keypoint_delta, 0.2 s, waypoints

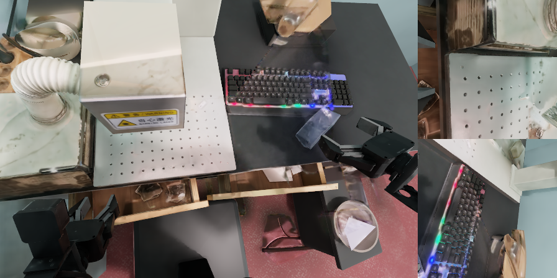R 333 356 152, -34 56 75, 91 1 41, 107. L -179 482 -10, -5 76 65, 100 -1 10, 49. Camera 497, 13 95 30, 99 -14 0

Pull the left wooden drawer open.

R500500500500500500500500500 L503509505493509490502508490
